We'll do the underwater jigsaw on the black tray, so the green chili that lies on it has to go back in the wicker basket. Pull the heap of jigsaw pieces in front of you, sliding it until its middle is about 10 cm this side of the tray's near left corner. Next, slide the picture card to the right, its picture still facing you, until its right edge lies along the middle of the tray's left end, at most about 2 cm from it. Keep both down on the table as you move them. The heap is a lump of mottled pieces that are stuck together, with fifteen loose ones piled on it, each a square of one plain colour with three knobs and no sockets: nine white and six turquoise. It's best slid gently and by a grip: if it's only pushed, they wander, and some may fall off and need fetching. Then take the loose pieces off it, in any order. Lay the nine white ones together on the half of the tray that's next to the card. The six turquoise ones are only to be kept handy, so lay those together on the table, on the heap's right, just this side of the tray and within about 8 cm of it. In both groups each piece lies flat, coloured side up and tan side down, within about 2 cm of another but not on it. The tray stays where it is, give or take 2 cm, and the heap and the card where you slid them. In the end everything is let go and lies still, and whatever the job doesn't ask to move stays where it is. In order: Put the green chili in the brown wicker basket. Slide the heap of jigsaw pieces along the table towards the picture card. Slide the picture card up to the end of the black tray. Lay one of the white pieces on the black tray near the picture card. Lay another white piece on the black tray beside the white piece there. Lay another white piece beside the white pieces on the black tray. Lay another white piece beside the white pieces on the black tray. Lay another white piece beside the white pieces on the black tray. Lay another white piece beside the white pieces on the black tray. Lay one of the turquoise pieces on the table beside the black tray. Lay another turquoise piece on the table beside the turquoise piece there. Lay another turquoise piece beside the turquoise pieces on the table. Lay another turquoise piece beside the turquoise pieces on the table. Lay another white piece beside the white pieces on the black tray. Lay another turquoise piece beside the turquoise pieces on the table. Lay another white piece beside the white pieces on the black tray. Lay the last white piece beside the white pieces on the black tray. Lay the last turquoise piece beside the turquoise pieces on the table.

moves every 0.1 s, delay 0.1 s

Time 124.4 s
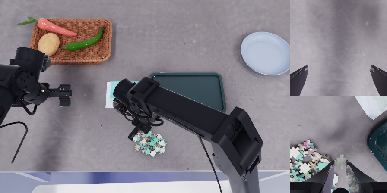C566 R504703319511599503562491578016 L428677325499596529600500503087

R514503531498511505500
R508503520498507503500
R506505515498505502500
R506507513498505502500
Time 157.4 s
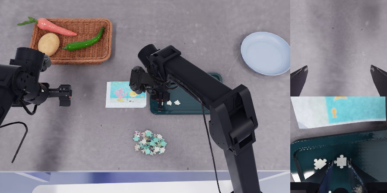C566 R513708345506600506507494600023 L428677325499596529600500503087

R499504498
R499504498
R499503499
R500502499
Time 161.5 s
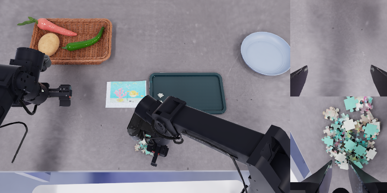C566 R510703297494599488530513595022 L428677325499596529600500503087

hold
R500503500
R500506500
R499508500
R499509500
R500507500
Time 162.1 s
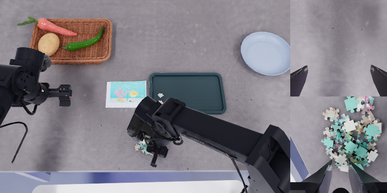C566 R510705297494599488530513595022 L428677325499596529600500503087

R500506501
R500506501
R500506500
R501504500
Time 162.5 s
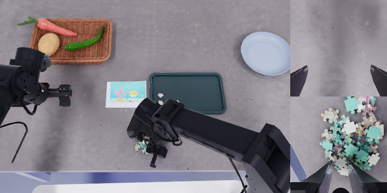C566 R509707297494599488530513595022 L428677325499596529600500503087

R500502500
R501502500
R501502500
R501502501
hold
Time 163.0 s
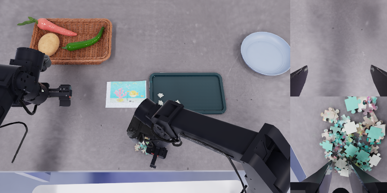C566 R509708297494599488530513595022 L428677325499596529600500503087

hold
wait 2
R500500500499500500495
R500500500499500500495
R499499499499500500495
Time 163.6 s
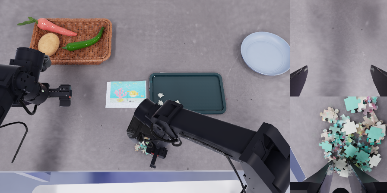C566 R509708297494599488530513595019 L428677325499596529600500503087

R500499499499500500495
R500500499499500500495
hold
R500497500500500501509
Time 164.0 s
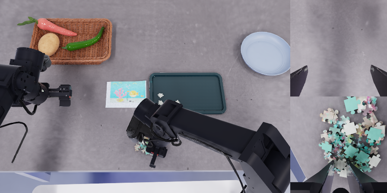C566 R509708297494599488530513595017 L428677325499596529600500503087

R500494500
R500494500
R500496500
hold
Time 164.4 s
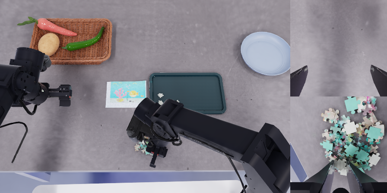C566 R509707297494599488530513595017 L428677325499596529600500503087

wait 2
R500495501
R501492501
R504492512500504499500
R506493522501507498500
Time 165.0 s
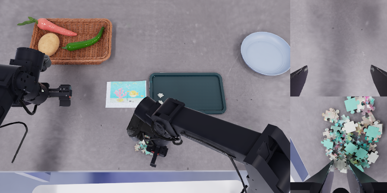C566 R510705297494599488530513594017 L428677325499596529600500503087

R509497532501510497500
R511500536502511496500
R513501538502513495500
R509501523501508497500
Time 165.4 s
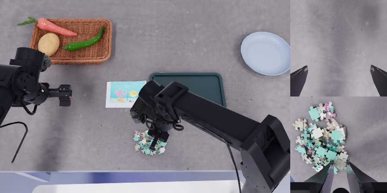C566 R512703311495599491544511589017 L428677325499596529600500503087

R508502523501508497500
R509502529501510496500
R511502539503513496500
R510501525502509496500
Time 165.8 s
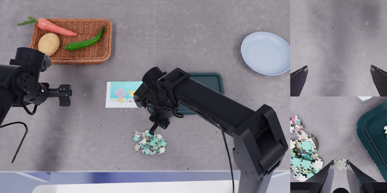C566 R514703322496600493555508583017 L428677325499596529600500503087

R509502523501508496500
R509502529501510496500
R511503535502512496500
R510503524501509496500
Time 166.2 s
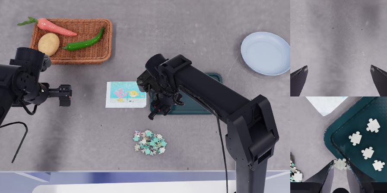C566 R516703333498600496565504576017 L428677325499596529600500503087

R508506517500507497500
R507508517500507497500
R506508517501506497500
R507507515501506497500
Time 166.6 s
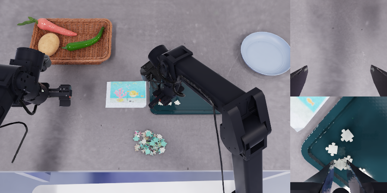C566 R518705340500600496571503571017 L428677325499596529600500503087

R505506512501505497500
R505506510501504498500
R505505509501503498500
R504504507
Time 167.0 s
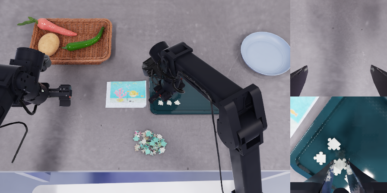C566 R519706343501600497573501568017 L428677325499596529600500503087

R503505505500502498500
R503508505
R504509505500502498500
R503507504501502498514
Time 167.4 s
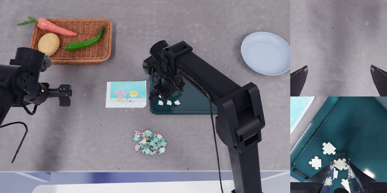C566 R519708344502600496575501567017 L428677325499596529600500503087

R502504504501502498505
R501503503
R501503501
R502503501
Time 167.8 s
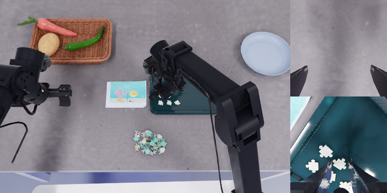C566 R519708345502600497576501565023 L428677325499596529600500503087

R502503501
R501502500
hold
hold
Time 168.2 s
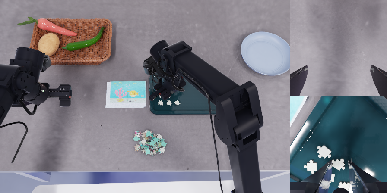C566 R520709345503600497576500565023 L428677325499596529600500503087

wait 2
R500496500
R500492500
R499491490500503501500
R498492481500506502500
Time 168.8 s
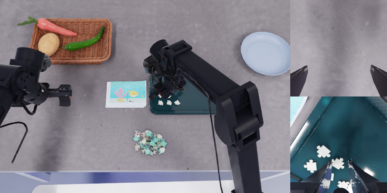C566 R520708345503600497576499564023 L428677325499596529600500503087

R494493471500510504500
R491495466500512505500
R491496468500511505500
R491497469501512505500
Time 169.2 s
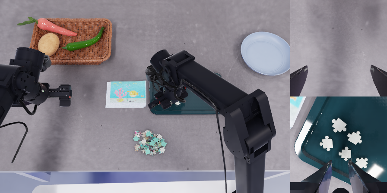C566 R519706332501600495584502554023 L428677325499596529600500503087

R491497467501513505500
R492497470500512504500
R492497469500512504500
R492498466501513504500
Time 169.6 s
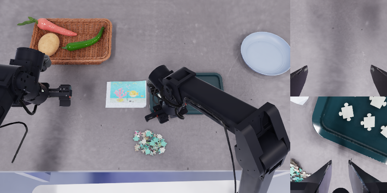C566 R517706319497600495591505541023 L428677325499596529600500503087

R493497469501513504500
R492497472501512505500
R494498475500511504500
R495498478500509503500
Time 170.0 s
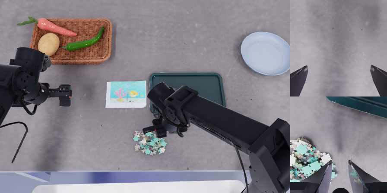C566 R516705307492600496596508528023 L428677325499596529600500503087

R495498483501507503500
R496498487501506503500
R496498490501505502500
R497498491501504502500
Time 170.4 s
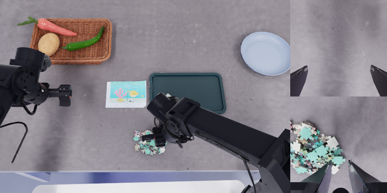C566 R515705302490599496597510521023 L428677325499596529600500503087

R498498492501503502500
R498498493501503502500
R498498493501503502500
R498498493501503502500
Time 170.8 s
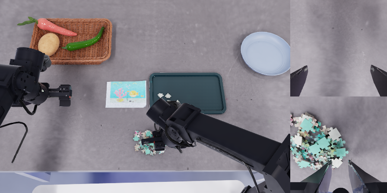C566 R515705298489599497598511517023 L428677325499596529600500503087

R498498495
R498498498
R499498500
hold
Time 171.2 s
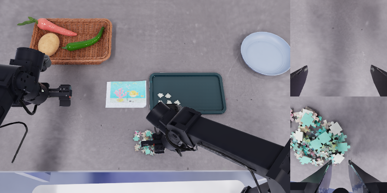C566 R514705297488599497598512515023 L428677325499596529600500503087

hold
hold
hold
hold
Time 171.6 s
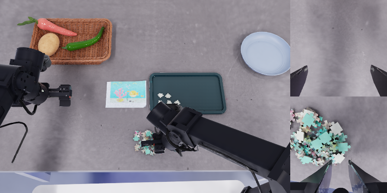C566 R514704297487599498598513515023 L428677325499596529600500503087

hold
R499504500
R498507500
R498509500
R498509500
R498507500
